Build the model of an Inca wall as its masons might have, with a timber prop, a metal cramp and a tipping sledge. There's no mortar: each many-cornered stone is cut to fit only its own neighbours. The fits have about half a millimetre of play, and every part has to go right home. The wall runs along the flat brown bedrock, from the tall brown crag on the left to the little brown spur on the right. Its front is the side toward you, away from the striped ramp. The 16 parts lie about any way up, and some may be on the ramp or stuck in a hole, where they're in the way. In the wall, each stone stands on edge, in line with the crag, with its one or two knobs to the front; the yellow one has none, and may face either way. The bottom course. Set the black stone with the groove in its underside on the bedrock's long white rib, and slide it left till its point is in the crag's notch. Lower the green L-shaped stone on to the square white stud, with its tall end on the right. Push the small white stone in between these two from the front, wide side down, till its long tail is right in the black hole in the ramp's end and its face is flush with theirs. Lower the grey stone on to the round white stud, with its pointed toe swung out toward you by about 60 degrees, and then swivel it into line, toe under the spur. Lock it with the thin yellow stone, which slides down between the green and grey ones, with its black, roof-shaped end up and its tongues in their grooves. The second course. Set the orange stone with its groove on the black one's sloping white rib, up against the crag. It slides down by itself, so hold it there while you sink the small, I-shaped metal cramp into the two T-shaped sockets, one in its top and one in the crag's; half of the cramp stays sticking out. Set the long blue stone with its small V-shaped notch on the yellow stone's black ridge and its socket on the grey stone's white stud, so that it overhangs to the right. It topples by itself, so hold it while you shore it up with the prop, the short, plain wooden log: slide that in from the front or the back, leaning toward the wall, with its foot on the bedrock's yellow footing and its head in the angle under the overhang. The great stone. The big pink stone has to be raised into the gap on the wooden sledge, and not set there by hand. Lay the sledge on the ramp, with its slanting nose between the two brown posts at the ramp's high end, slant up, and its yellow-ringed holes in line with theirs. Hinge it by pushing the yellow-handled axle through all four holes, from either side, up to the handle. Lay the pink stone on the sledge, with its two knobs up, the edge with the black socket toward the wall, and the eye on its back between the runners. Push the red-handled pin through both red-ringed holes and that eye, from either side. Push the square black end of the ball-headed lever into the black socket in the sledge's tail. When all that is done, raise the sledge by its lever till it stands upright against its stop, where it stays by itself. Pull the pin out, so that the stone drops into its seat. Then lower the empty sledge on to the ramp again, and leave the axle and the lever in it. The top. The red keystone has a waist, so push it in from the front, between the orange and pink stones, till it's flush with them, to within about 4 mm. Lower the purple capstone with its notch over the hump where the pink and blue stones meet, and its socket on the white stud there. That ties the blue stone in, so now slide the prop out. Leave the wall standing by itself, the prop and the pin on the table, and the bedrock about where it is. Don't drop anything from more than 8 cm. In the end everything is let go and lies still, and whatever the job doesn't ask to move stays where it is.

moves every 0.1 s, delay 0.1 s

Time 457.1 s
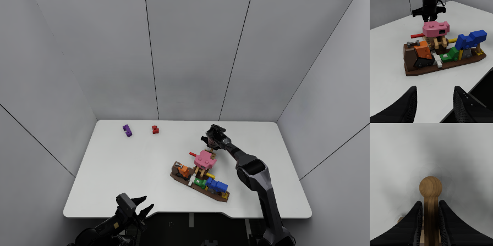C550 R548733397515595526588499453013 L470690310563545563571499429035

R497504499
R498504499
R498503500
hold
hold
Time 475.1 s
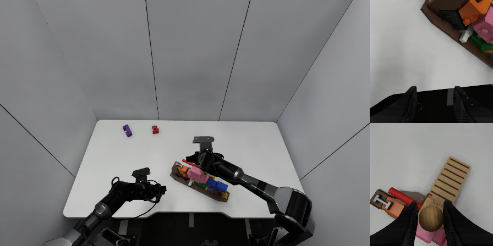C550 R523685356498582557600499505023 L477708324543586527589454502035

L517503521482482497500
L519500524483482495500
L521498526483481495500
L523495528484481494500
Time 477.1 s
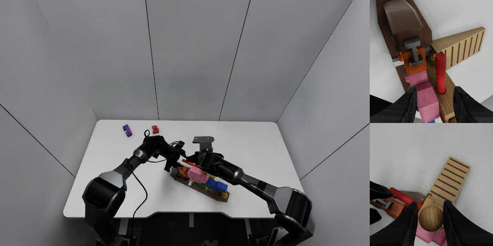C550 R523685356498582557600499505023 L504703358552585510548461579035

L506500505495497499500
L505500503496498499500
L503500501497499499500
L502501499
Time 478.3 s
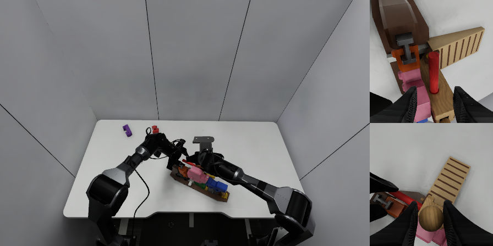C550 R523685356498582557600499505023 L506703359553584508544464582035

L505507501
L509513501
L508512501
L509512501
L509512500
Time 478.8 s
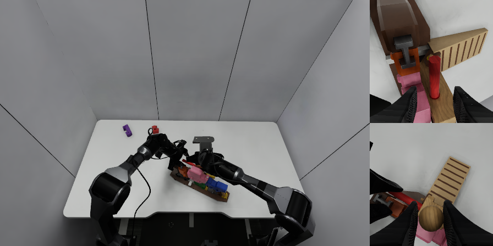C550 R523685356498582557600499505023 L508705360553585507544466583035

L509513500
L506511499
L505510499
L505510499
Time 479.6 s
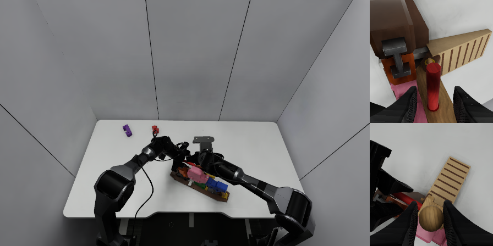C550 R523685356498582557600499505023 L511711360553584507543466584035

L503505498
L502504498
L502504498
L501504498
L501503498
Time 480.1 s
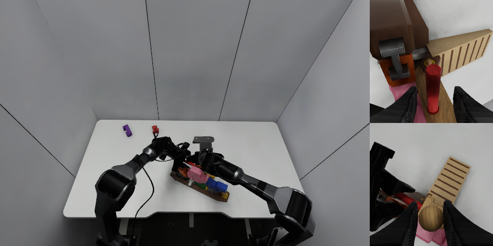C550 R523685356498582557600499505023 L512711360553584508543466583035

L501503498
hold
hold
hold
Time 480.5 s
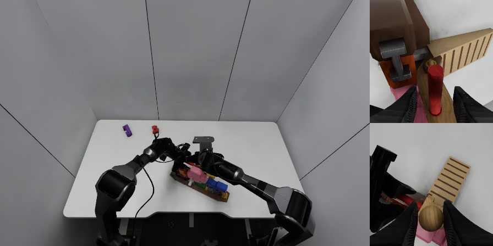C550 R523685356498582557600499505023 L512712360553585508544465583035

hold
hold
L500500500500499501466
L500500500500499501466
L500499500500499500481
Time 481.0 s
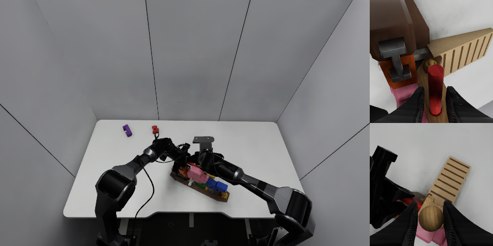C550 R523685356498582557600499505023 L512712360553585508544465583016

L499500500500500500489
L499500500500500501489
L499500500500500501489
L496500502
L492500504
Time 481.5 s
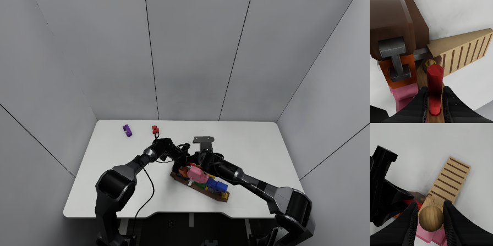C550 R523685356498582557600499505023 L512712360553585508544465583013

L488499507
L485499508
L480499511
L479499512
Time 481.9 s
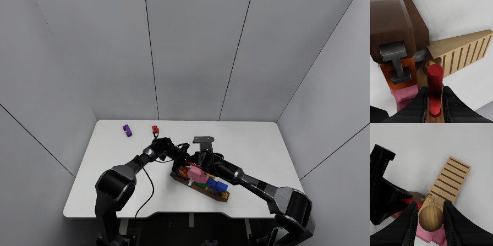C550 R523685356498582557600499505023 L511712361553585508544465583013

L478499512
L478499512
L479499512
L481499511
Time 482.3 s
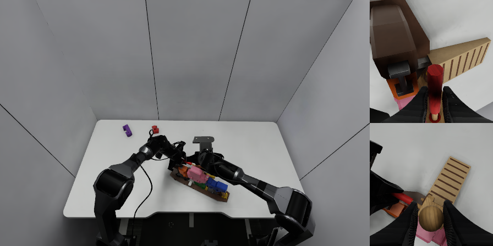C550 R523685356498582557600499505023 L506712363553585508544465583013

L483499510
L484499509
L487499508
L488499507
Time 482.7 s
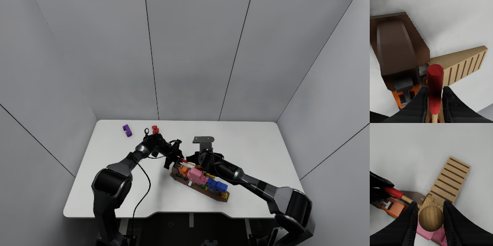C550 R523685356498582557600499505023 L502712365552585508543465583013

L491499506
L494499504
L497498503
L498498502
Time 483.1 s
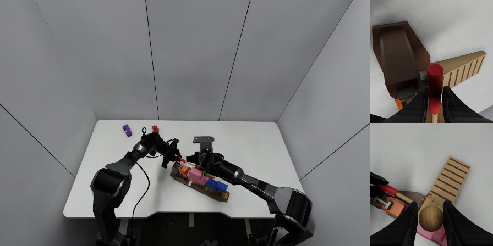C550 R523685356498582557600499505023 L499713367552585509543465583013

L499498502
L499497503
L499498502
L499499501
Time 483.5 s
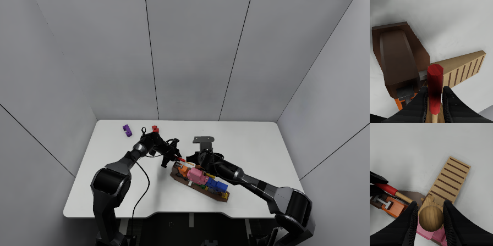C550 R523685356498582557600499505023 L499712367552585508544465583013

hold
hold
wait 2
R505500512499500504490 L489497510498493499490
R512500523499500508490 L478495519496486499490
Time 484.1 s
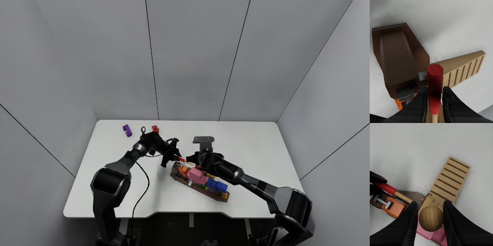C550 R523685356498582557600500505023 L498712367552585508544465583013

R516502534499501512490 L468496524494480499490
R519504539499502513490 L464499524492478499490
R512504528499501508490 L475502515494485500490
R512507527499501508490 L474508510492486500490
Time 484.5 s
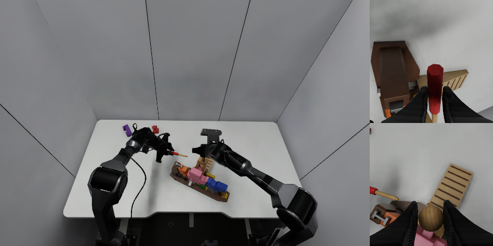C550 R528685364490582556599510503023 L490711374552585513528469591013

R512509531500501510490 L471512507490484501490
R515515537500503511490 L466519503487482501490
R516518539499504512490 L464524500485481501490
R514521537499505512490 L467530493483483501490
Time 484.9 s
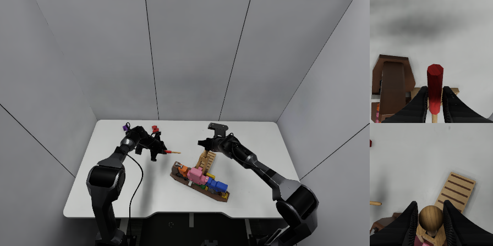C550 R534688374482582555597523498023 L480715378549586514509479597013

R513523534498505511490 L470535486481484502490
R508518524499503508490 L479527486486489502490
R506519522499504507490 L480527483486490501490
R507523523499505508490 L479529481484489501490
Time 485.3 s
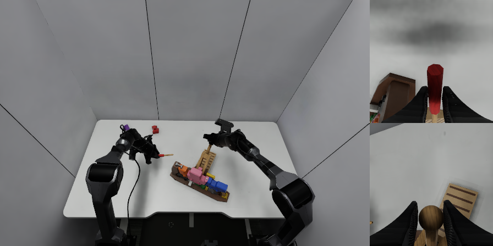C550 R538695384476581554594534491023 L471723376546589507494495600013

R505519519499504506490 L483525483486490501490
R505523519498505507490 L486529484488491501490
R506527521498506508490 L488532485490492501490
R506534522497508509490 L492532489493495501490
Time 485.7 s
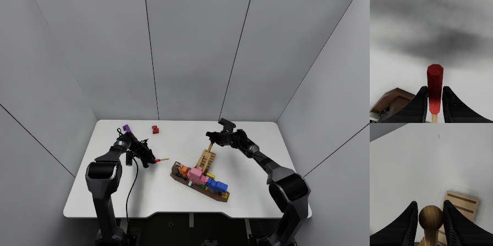C550 R542701390473580554590541484023 L465731372545589500484508598013

R505537521496509509490 L495528494496496501490
R504538519496510508490 L498516497
R503539516496510507490 L499508498
R501537512496510506490 L500504498
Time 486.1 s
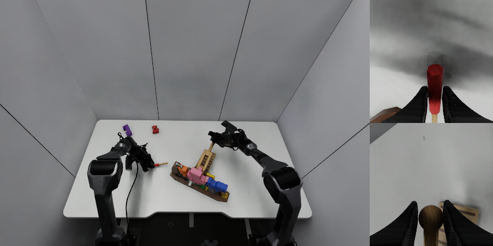C550 R545714396472581552584547472023 L464739370544590497481513597013

R499534509496509505490 L500503498
R498528506497508504490 L500504498
R497524504498507504490 L500503498
R496520503498506503490 L500502499
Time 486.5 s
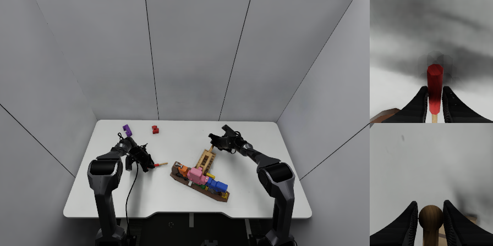C550 R547726398474582551578549461023 L464739370544590497480513597013

R495517502498506503490
R494513502499505502490
R494510502499503502490
R494508502500503502490
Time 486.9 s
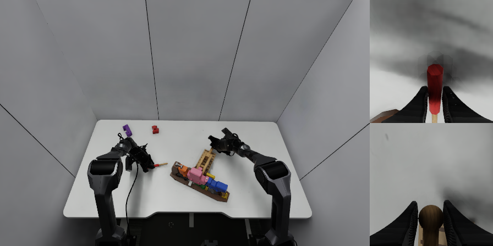C550 R547732398476584549575549455023 L464739370544590497480513597013

R494506501500503502490
R494503502
R494503502
R494504501500502501490
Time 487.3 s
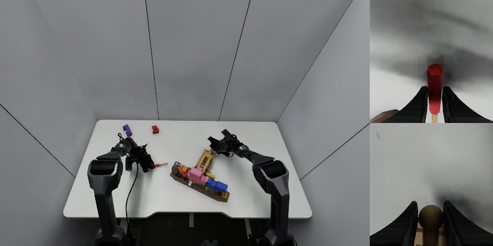C550 R547735398476584548574548452023 L464739370544590497480513597013

R494505501
R494508501500503501490
R494506501
R494504502
